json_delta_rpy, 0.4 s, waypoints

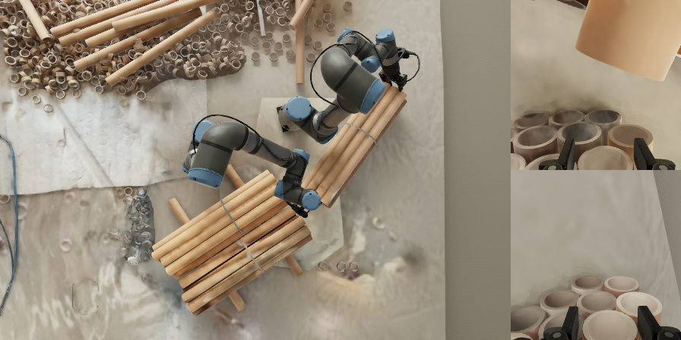R -2 -745 95, -64 -34 -69, -54 -44 72, 54. L -408 -181 86, 0 -10 -99, 77 63 -7, 54. Camera -248 62 1624, 2 -1 -100, -25 -97 1

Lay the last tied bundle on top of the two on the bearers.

{"right": {"position": {"x": 1.2, "y": 1.8, "z": 1.0}, "rotation": {"roll": 0.1, "pitch": 0.0, "yaw": 0.3}, "grip": 0.62}, "left": {"position": {"x": 0.3, "y": 0.3, "z": -0.6}, "rotation": {"roll": 0.0, "pitch": -0.1, "yaw": 0.1}}}
